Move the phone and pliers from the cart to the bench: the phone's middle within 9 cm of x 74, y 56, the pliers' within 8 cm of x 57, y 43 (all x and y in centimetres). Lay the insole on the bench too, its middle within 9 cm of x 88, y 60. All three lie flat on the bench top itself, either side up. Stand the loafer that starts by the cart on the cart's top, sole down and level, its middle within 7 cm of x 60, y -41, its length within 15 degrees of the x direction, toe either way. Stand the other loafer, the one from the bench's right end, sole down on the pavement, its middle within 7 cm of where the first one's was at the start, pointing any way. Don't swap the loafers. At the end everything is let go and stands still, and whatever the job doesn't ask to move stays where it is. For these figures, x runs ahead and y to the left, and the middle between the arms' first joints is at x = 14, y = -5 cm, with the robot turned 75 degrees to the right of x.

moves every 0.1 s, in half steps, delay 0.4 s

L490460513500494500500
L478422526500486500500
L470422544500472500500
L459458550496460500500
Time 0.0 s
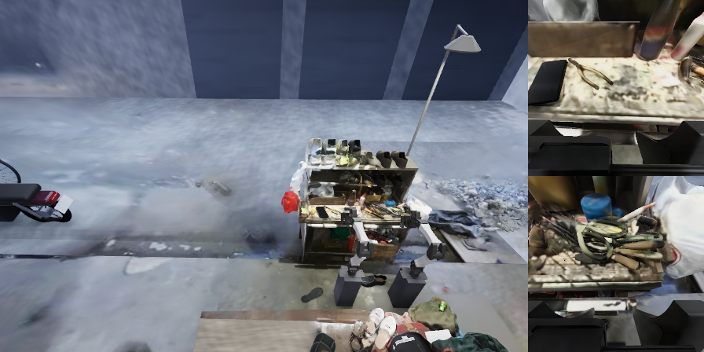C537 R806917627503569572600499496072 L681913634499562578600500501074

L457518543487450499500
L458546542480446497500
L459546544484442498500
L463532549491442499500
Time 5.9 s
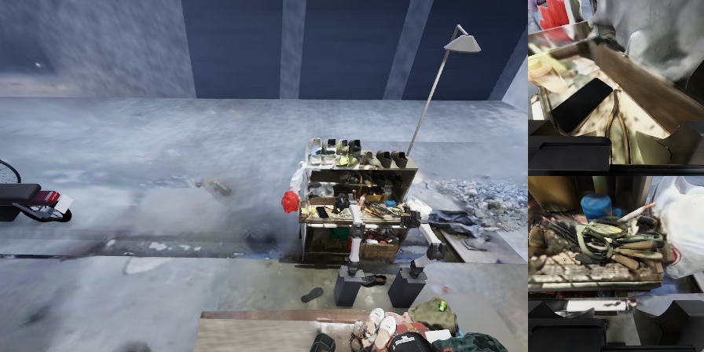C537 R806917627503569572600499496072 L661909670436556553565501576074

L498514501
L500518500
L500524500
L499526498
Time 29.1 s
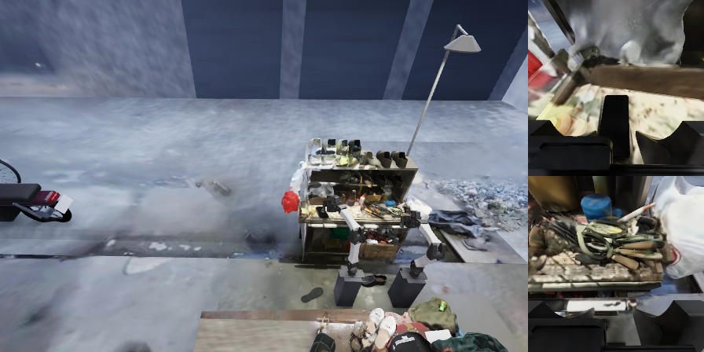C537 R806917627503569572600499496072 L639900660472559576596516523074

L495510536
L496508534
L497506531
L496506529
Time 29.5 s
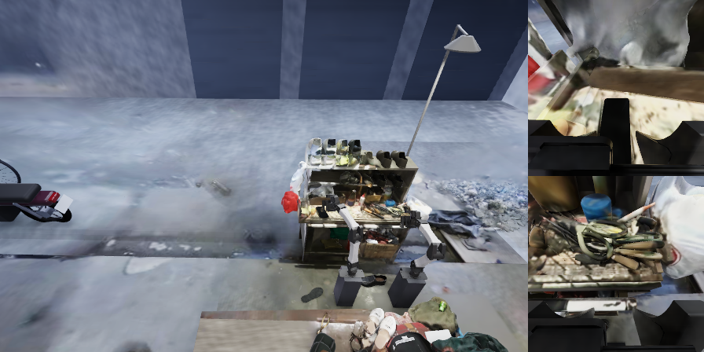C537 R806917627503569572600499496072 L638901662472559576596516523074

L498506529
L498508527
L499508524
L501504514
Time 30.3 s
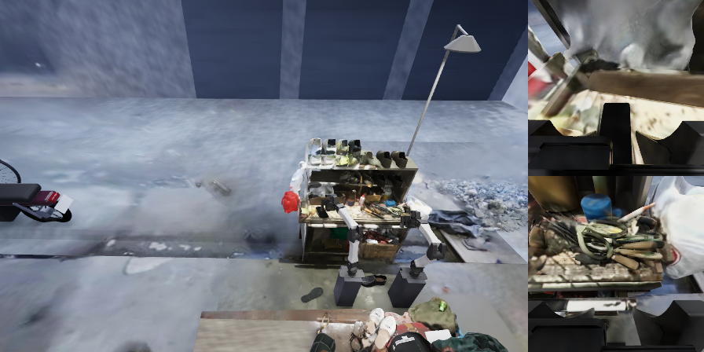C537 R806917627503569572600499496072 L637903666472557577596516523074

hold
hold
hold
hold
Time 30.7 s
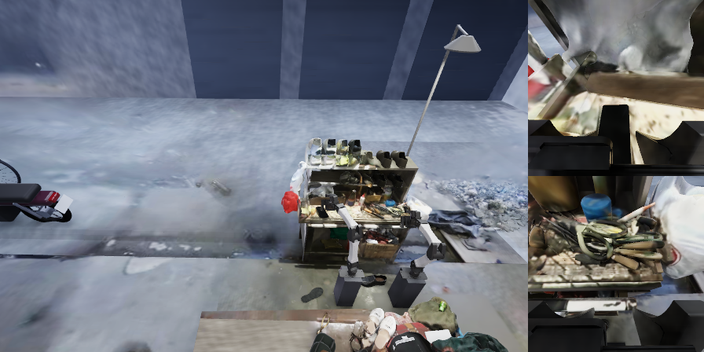C537 R806917627503569572600499496072 L637903667472556578596516523074

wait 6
L497504499497504499500
L496510501497508499500
L494514502497508499500
L494522502497508499500
L493528503498506501500
L490530502
L489534500
L489526498
L489520498
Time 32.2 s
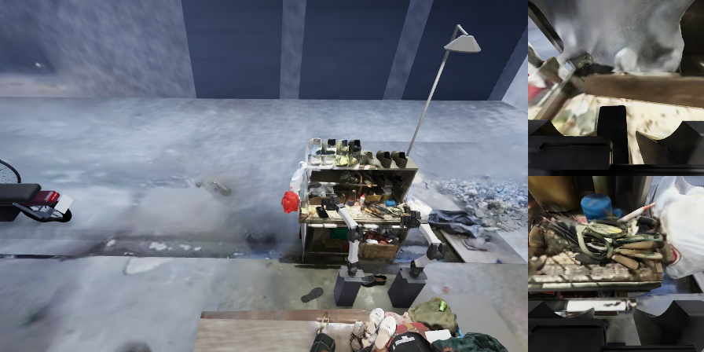C537 R806917627503569572600499496072 L639902668476556579597515519074

L489518498
L490514497
L490510495
L490510495
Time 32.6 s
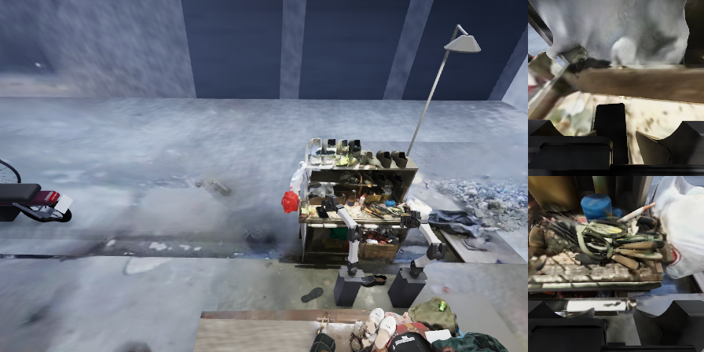C537 R806917627503569572600499496072 L639907668477558578597515517074

L490514495
L490516495
L489524494
L500500500
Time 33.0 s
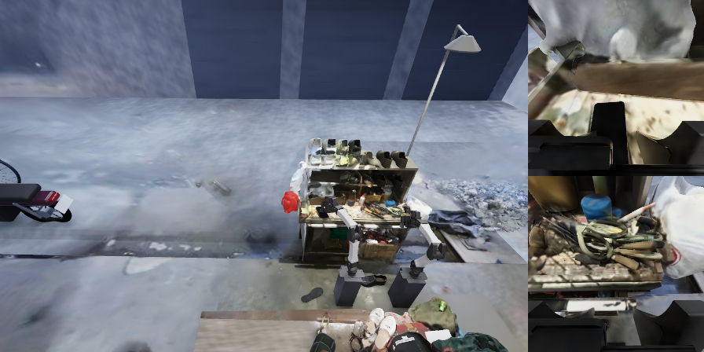C537 R806917627503569572600499496072 L639910668478558578597515517074

L500500500500500500500
hold
L493506498
L495506498
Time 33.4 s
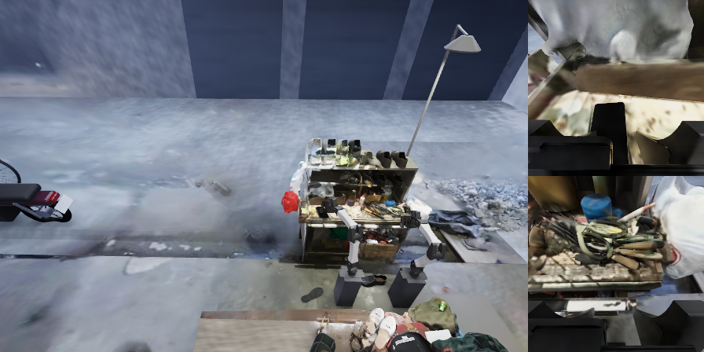C537 R806917627503569572600499496072 L639910668477556580597515517074

L495506498
L489504498498498494500
L483502496496498491500
L487502499496500491500
L483506496496500491500
L487512494494500490500
L492516495495500491500
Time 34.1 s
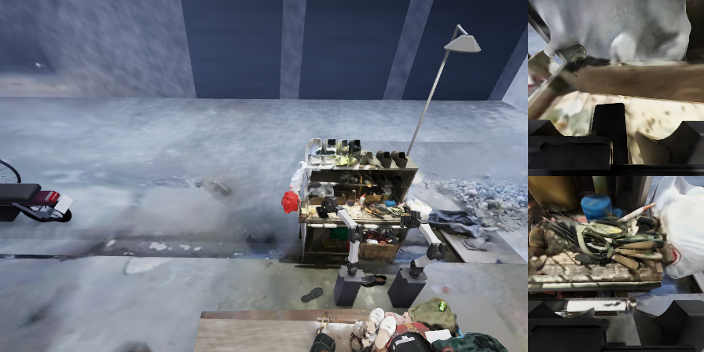C537 R806917627503569572600499496072 L639909669478556580597515517074

L490514495495500493500
L487514494495500493500
L488514496496500495500
L490512497
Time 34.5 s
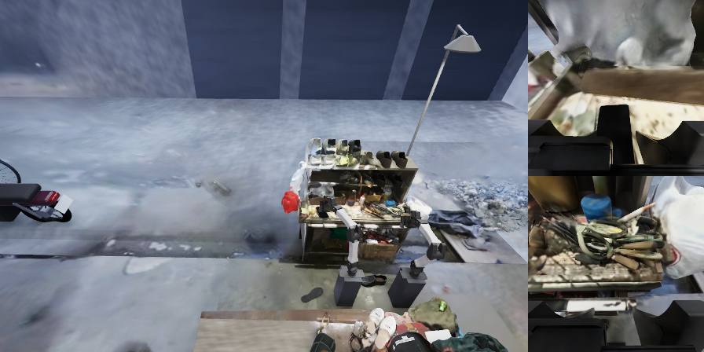C537 R806917627503569572600499496072 L636907668479556580598513517074

L495512498
L499512498
L499512498
L497512499
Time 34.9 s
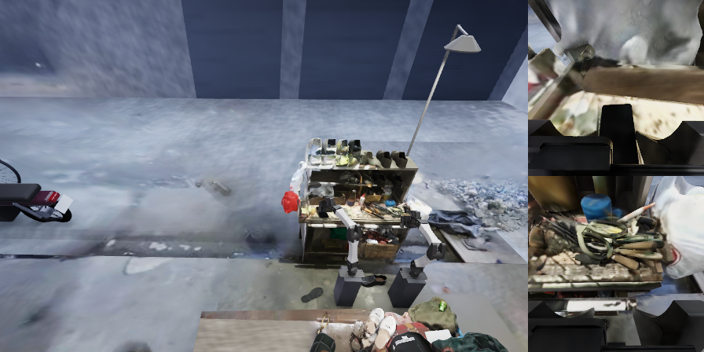C537 R806917627503569572600499496072 L634907668479557580598511517074

L497512499
L497510499
L497508499
L497508499
L497508499
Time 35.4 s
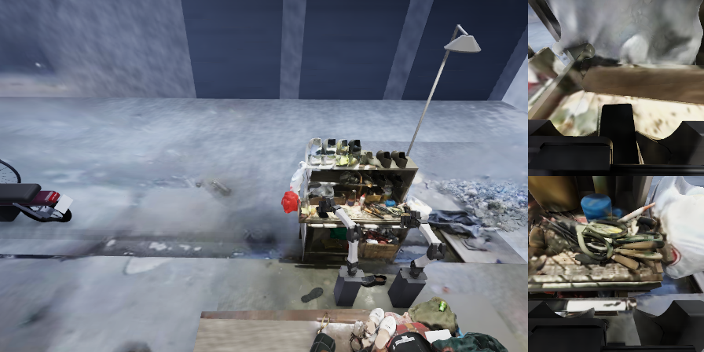C537 R806917627503569572600499496072 L634908668480557580598511517074

L497508497
L497506497
L497506497
L497506497
L499506496
L499506498
L499506498
L499506498
L499506498
L499506498
L499506498
L499506498
L499506498
L499506498
L499506498
L499508498
L497510497
L497512497
L495516498
L497518497
L497520497
L497518499500500494500
L500500500500500500500
hold
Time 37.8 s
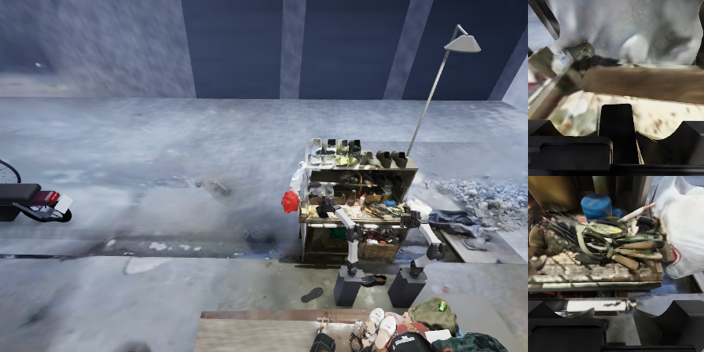C537 R806917627503569572600499496072 L634908668481557580598510516074

hold
hold
L500500500501500502460
L500500500501500502460
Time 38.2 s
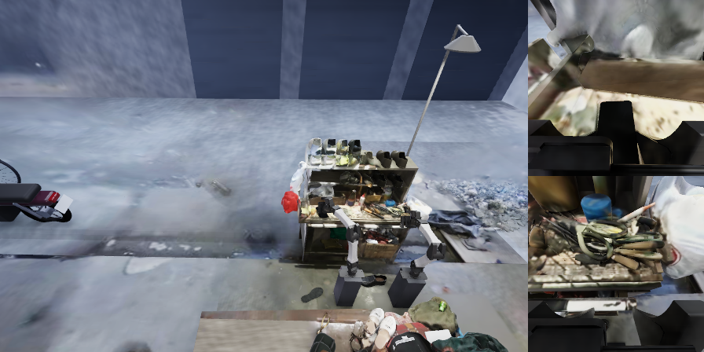C537 R806917627503569572600499496072 L634910667482559579598508517074

L500500500501500502460
L502500499500500500460
L502500499500500500460
hold
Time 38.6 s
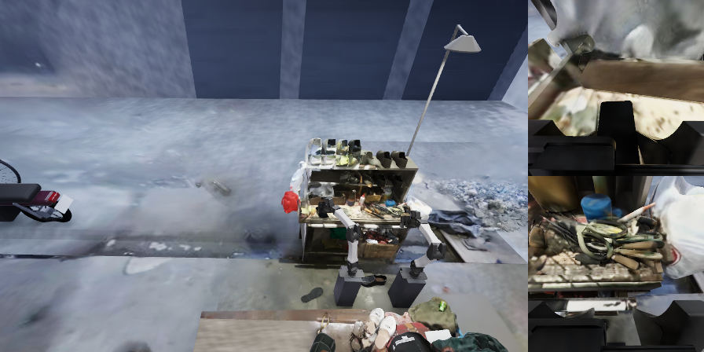C537 R806917627503569572600499496072 L634910667482559579598508517071

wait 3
L500494500
L500486500
L500478500
L500470500
L500460500
L502450499
L502436499
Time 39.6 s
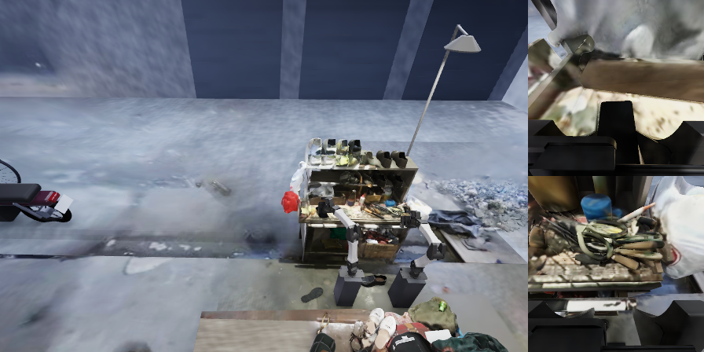C537 R806917627503569572600499496072 L634910667482559579598508517070

L502420499508502503490
L511414472510502503490
L519408443512502504490
L521408438517502504490
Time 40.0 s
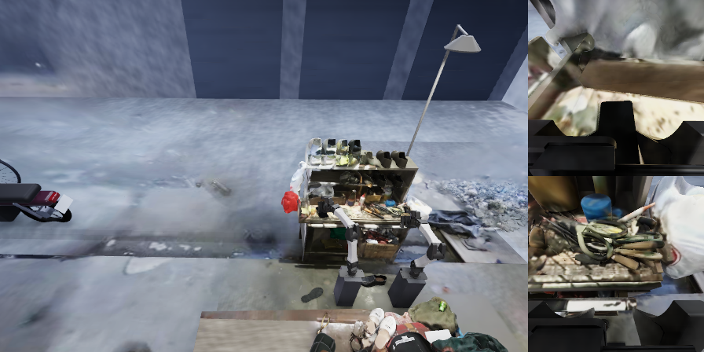C537 R806917627503569572600499496072 L634910667482562576598508517070

L526404423520500503490
L525400422525500503490
L524400435527500504490
L525398437531498503490
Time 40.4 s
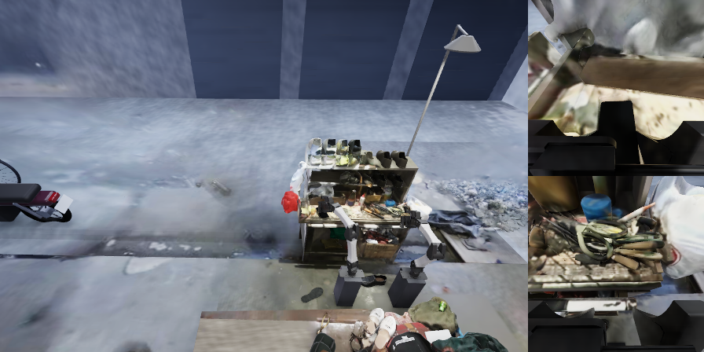C537 R806917627503569572600499496072 L634909663482567572598508517070

L527400438531496503490
L528408440530496501490
L529412437532494498490
L529418437532492498490
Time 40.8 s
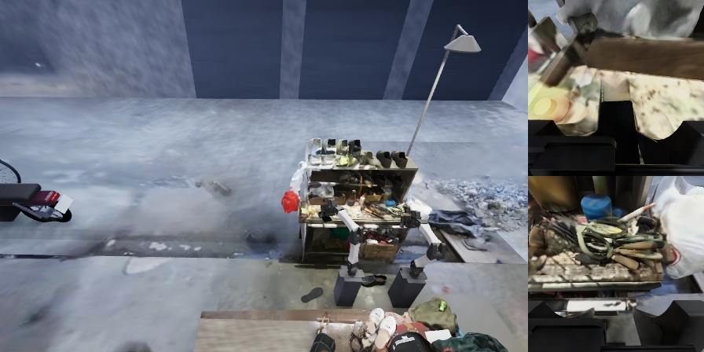C537 R806917627503569572600499496072 L638906649481569569598508519070

L530426439531492497490
L524426463530494499490
L521430472530496501490
L518434480530496501490
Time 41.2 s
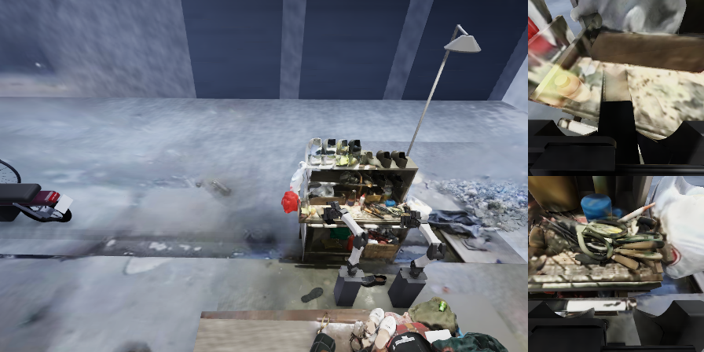C537 R806917627503569572600499496072 L641903638479569570597506522070

L517440478528496500490
L515434483530496501490
L513432489531498503490
L513434490529498504490
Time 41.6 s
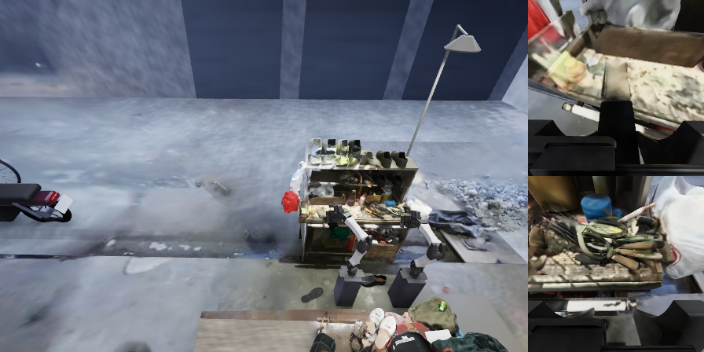C537 R806917627503569572600499496072 L644903628478568570596504526070

L511434496529498504490
L511434496529498502490
L511436496529498502490
L512436498529500502490
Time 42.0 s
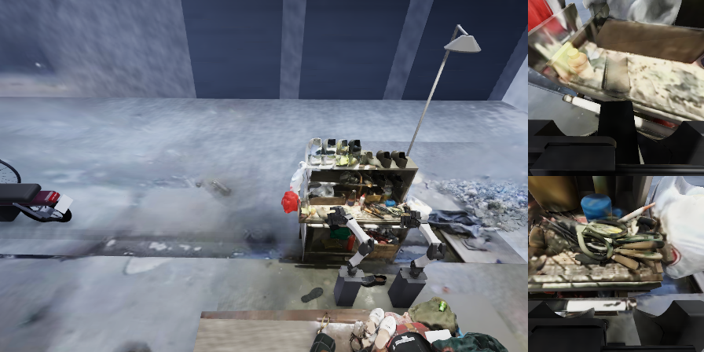C537 R806917627503569572600499496072 L646903624477568569596503529070

L510436503529500504490
L507436508527500504490
L506436510527502504490
L505436513527502504490
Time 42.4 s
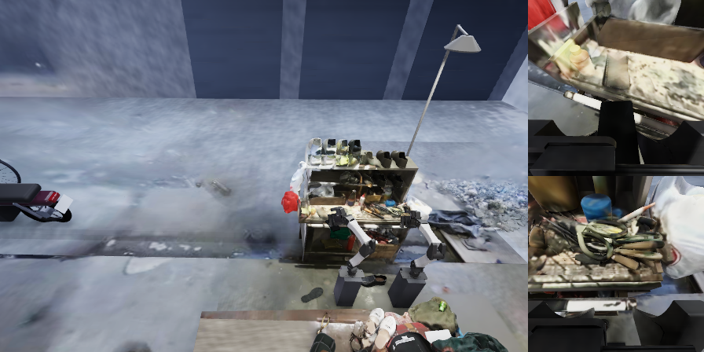C537 R806917627503569572600499496072 L647903621477568569595502530070

L505436513527502504490
L505438513527502504490
L504446516523502504490
L500458517519502504490
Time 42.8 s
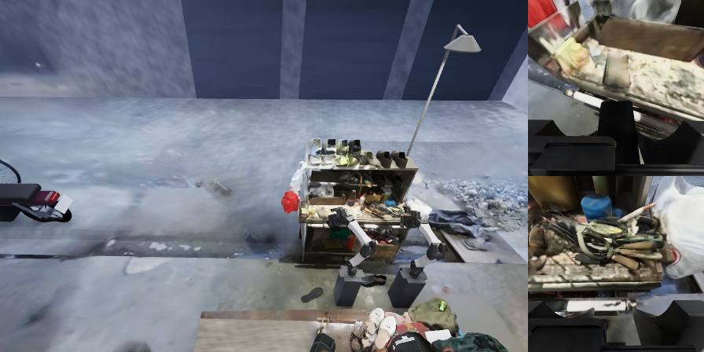C537 R806917627503569572600499496072 L647903620477568569595501531070

L499474515511502502490
L499492509
hold
hold
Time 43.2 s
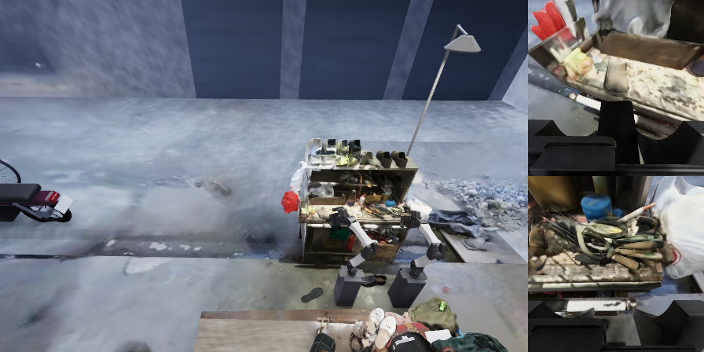C537 R806917627503569572600499496072 L648897620476562575595500531070

L499504498
L499504498
L499504498
L499504498
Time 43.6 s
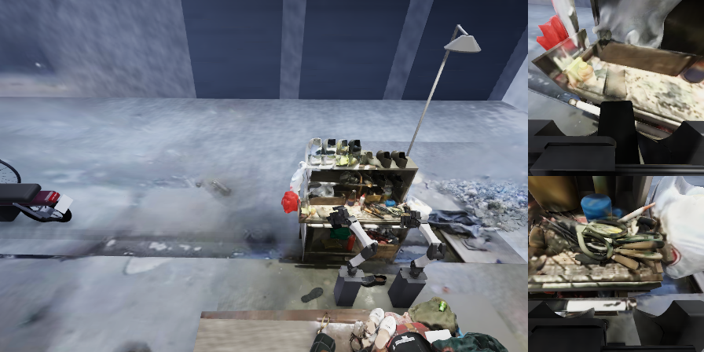C537 R806917627503569572600499496072 L648895622476558578595499530070

L499504498
L499504498
L499504498
hold
L499504498
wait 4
L496504500
L478508504498494501490
L452512508497486499490
L421518511497478499490
L386522516500470500490
L357520513503462503490
L329520502507456506490
L306522486507450508490
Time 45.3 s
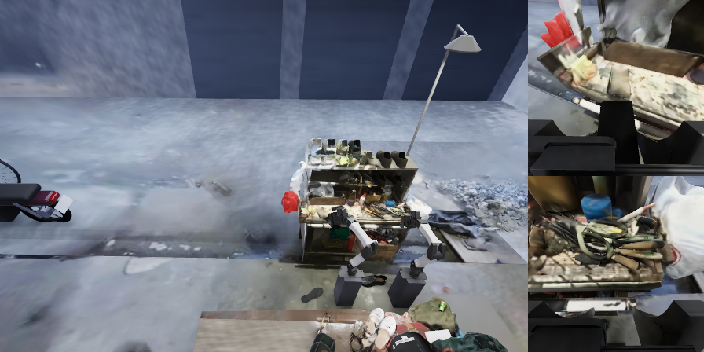C537 R806917627503569572600499496072 L644896621473560575594499535070

L283530460508444510490
L267540430508440510490
L258550397506436510490
L256558359506432510490
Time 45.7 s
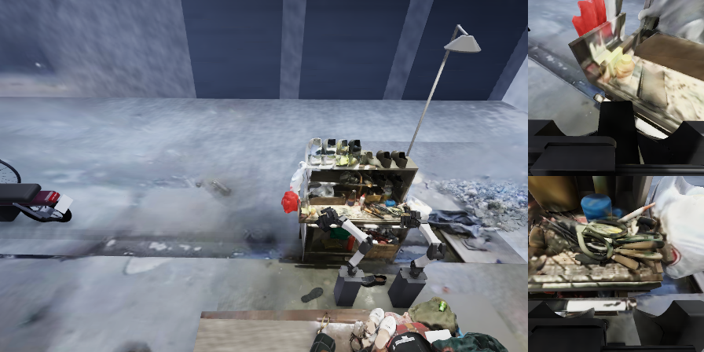C537 R806917627503569572600499496072 L621904621459563566584498554070

L263566322505430513490
L340538376505454513490
L352542352504452516490
L360550316504448516490
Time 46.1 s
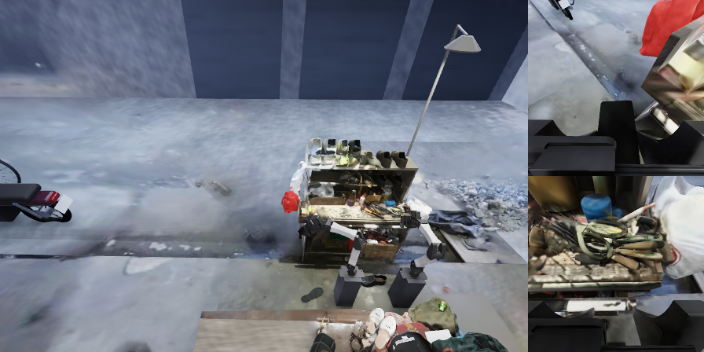C537 R806917627503569572600499496072 L585915606440564548561498579070

L350574253504438516490
L390560300502450512490
L416572279499448509490
L440572274500450511490
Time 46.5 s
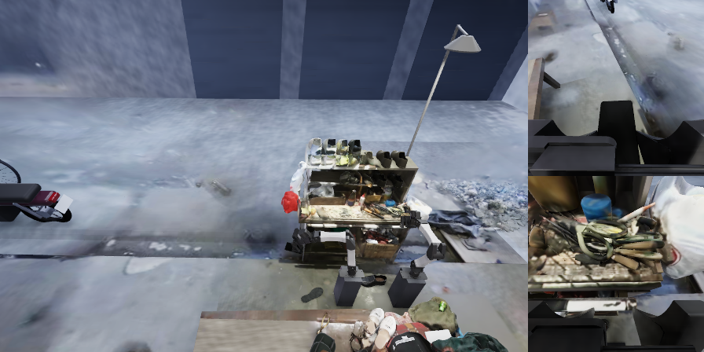C537 R806917627503569572600499496072 L557928579428564526533499594070

L452586240499446515490
L470566295498456511490
L500574279497452508490
L517570285497454510490
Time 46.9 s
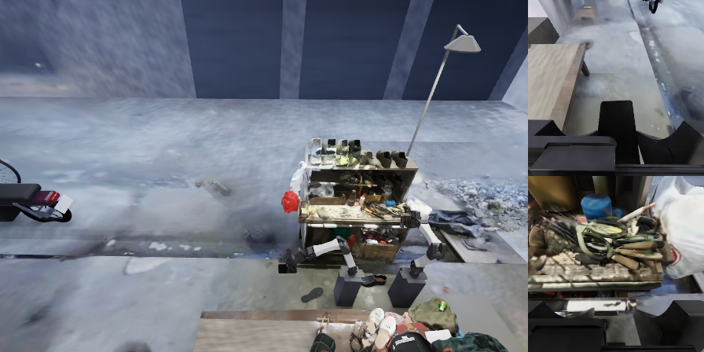C537 R806917627503569572600499496072 L542942539423564501501500600070

L527576277497454514490
L553588267495450510490
L576586275497452508490
L574570315495458508490
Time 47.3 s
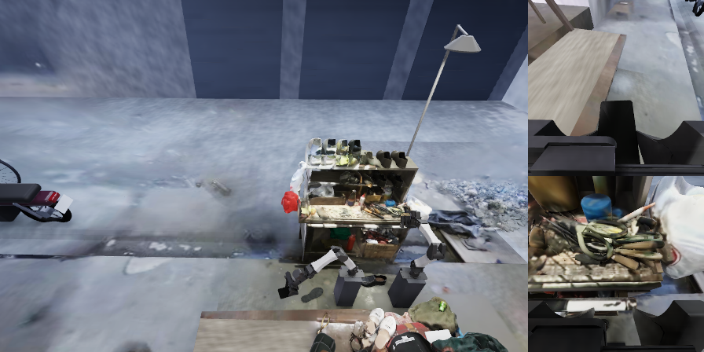C537 R806917627503569572600499496072 L541958500426564479473500596070

L555548361494468511490
L531526404494478511490
L506510444494488511490
L489496472493494509490
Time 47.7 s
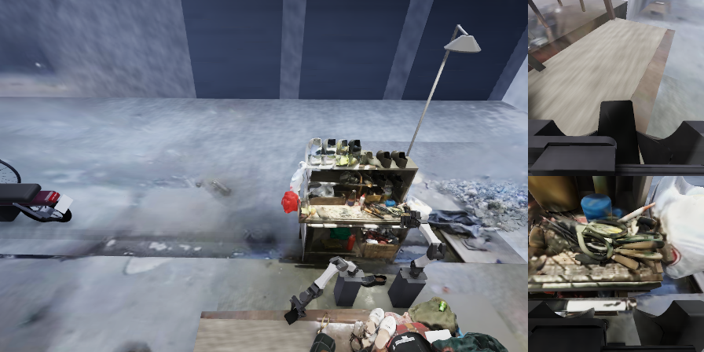C537 R806917627503569572600499496072 L554974463434564460448499586070

L484492487495498508490
L484494491496498506490
L485496495498498505490
L486498497
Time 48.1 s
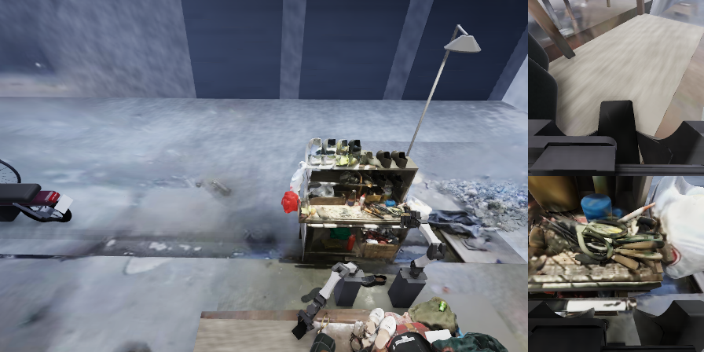C537 R806917627503569572600499496072 L563981448439562452438500578070

L489500498
L490502497
L494502500
L494502502
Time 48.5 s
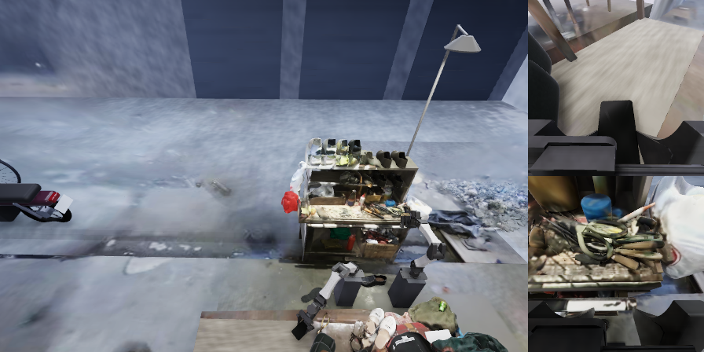C537 R806917627503569572600499496072 L562980447438561451438500578070

L496500501
L497500503
hold
hold
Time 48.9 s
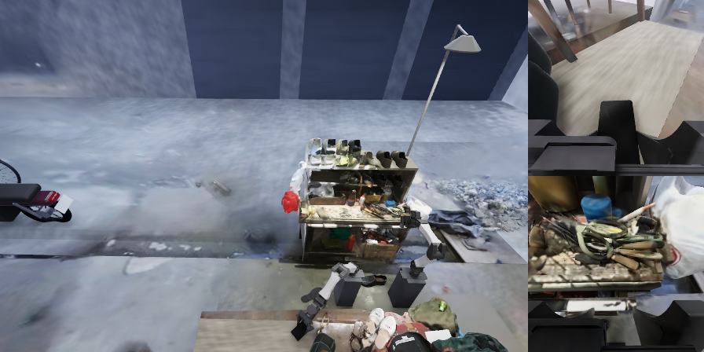C537 R806917627503569572600499496072 L561980446437560450437499578070

hold
hold
L502506499
L502512499
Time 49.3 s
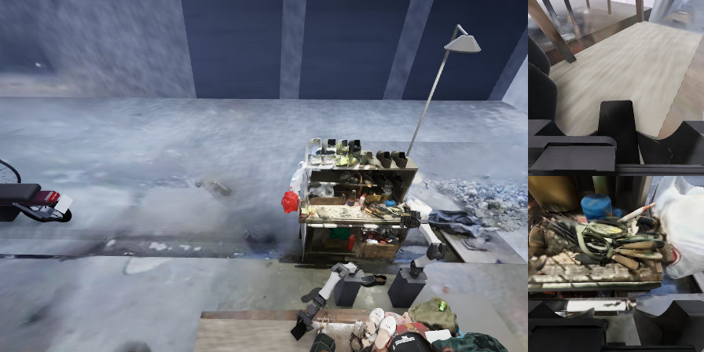C537 R806917627503569572600499496072 L561980447437559450437499578070

L502516499
L502520499
L503520501
L503516501
L502516499
L503518501
L503520501
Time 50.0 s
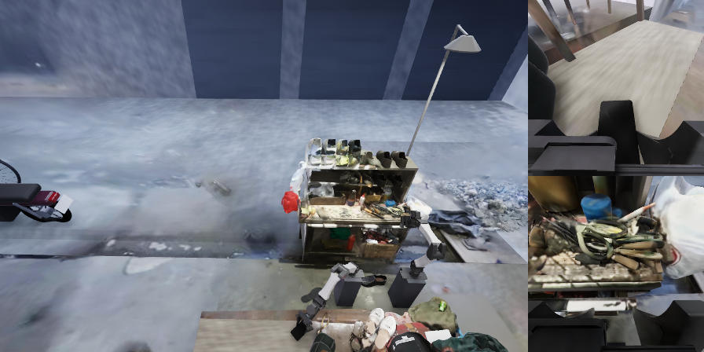C537 R806917627503569572600499496072 L561982447437559450437499578070

L505522502
L505522502
L505520502
L505522502
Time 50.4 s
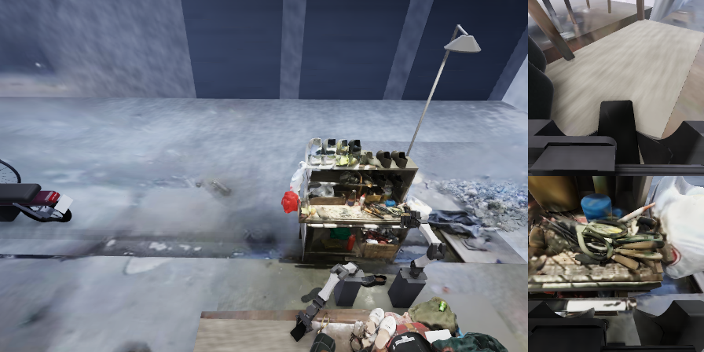C537 R806917627503569572600499496072 L560984446437559450437499578070

L506528504
L508532505
L510538509
L513544510504502494490
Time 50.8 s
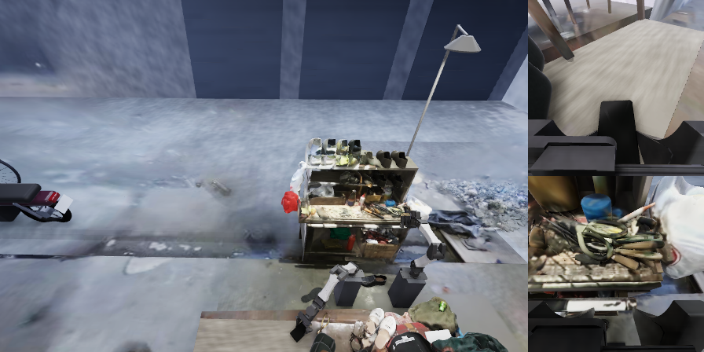C537 R806917627503569572600499496072 L560985446436558450437499578070

L513546512504502494490
L514550514506502493490
L517556515507502491490
L500500500500500500490
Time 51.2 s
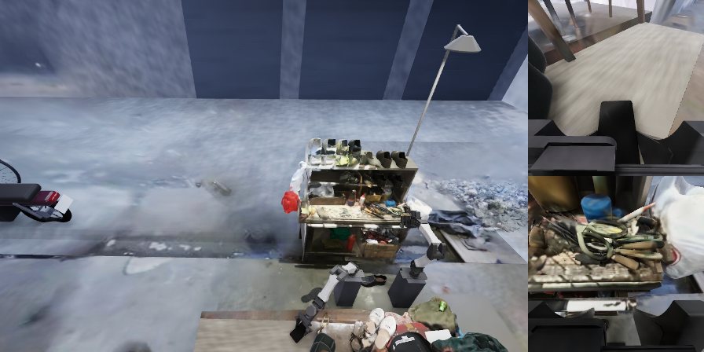C537 R806917627503569572600499496072 L559985445436556448437499578070

L500500500
hold
hold
L503504503
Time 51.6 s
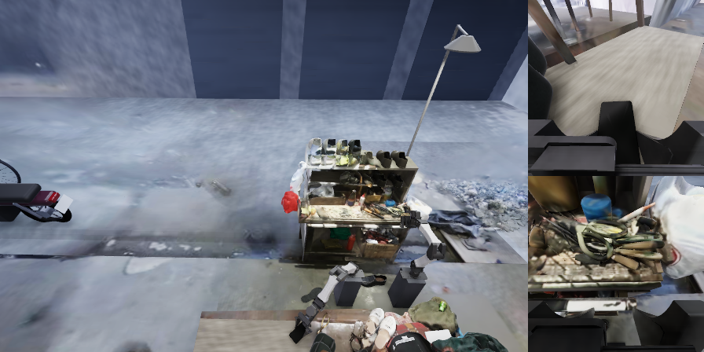C537 R806917627503569572600499496072 L558986444434554447437500578070

L504506505
L504506505
L503506503
L503504501
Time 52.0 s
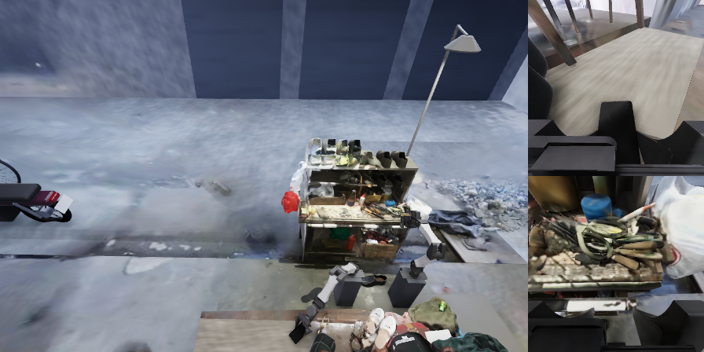C537 R806917627503569572600499496072 L558985443434553447437500578070

hold
hold
hold
L501502502500500500514
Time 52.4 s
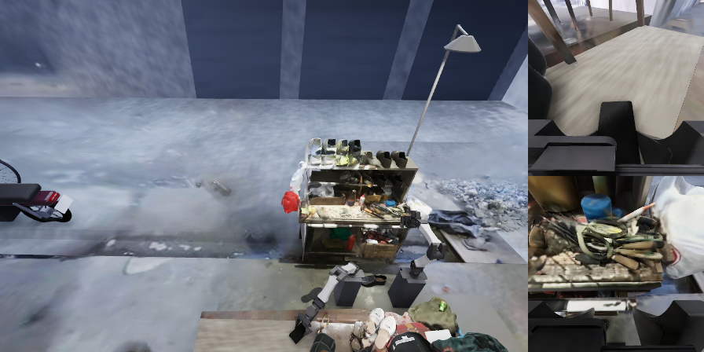C537 R806917627503569572600499496072 L558985444435554447437500578070

hold
hold
hold
hold
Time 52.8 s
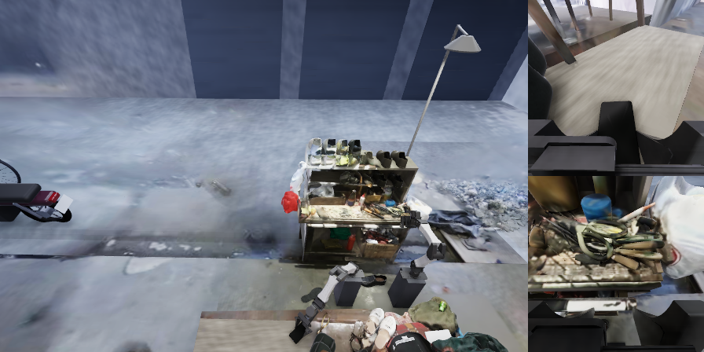C537 R806917627503569572600499496072 L558985444435554447437500578070

L503504501
L503504501
L503504501
L503504503
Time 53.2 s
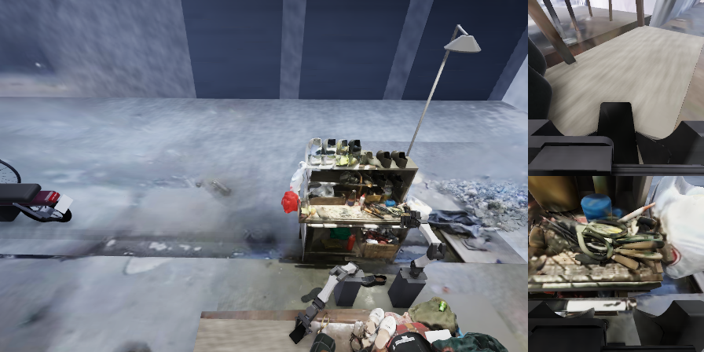C537 R806917627503569572600499496072 L558985444435554447437499578073

L503504503
L503506503
L503498503
L503492503
L503480503
L503470503
L503444503
L503418503
L500382500
L497354497
L511380522498502501500
L528420549502506495500
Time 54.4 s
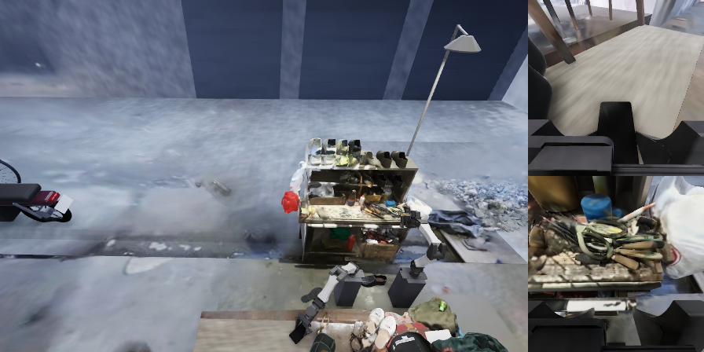C537 R806917627503569572600499496072 L558985444435555448437499578073

L545468577506508489500
L553506591511508483500
L556518594512510482500
L554510589511510483500
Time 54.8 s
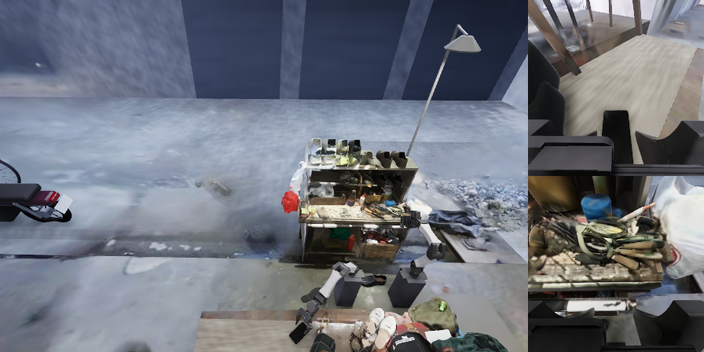C537 R806917627503569572600499496072 L558969444434553447437500578073

L551492581508508486500
L548480578505510490500
L546478579505510490500
L548486580504510488500
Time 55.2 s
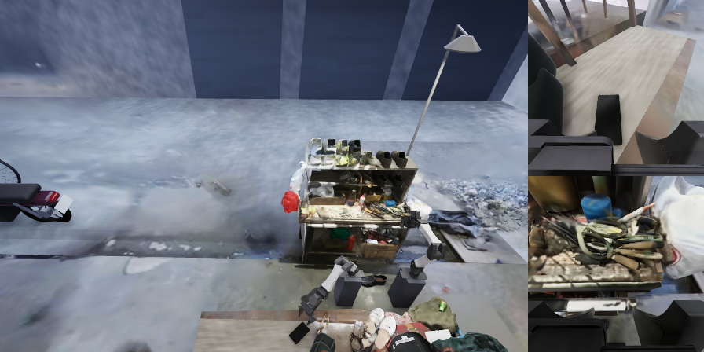C537 R806917627503569572600499496072 L566971458436561453440499580073

L551494581506510487500
L553498582506508487500
L553500582508508486500
L553498582508508486500
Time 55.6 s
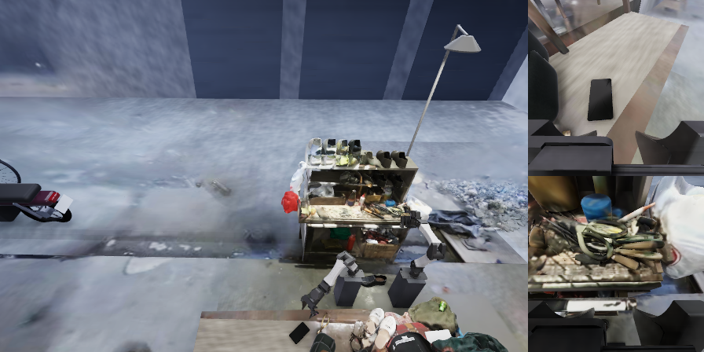C537 R806917627503569572600499496072 L573971470438566458443499582073

L553498580508508486500
L553504582507510484500
L552510583507510484500
L552514583507510484500
